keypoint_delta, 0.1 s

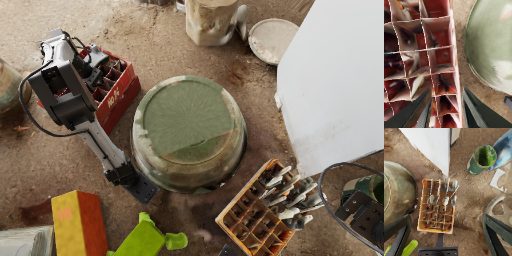R 378 503 4, 32 87 38, 79 -2 -62, 98. L -384 747 509, 8 97 21, 85 4 -52, 43. Camera 1055, 0 93 37, 100 0 0

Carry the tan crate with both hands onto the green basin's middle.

R500500500 L537499474501501492491503493
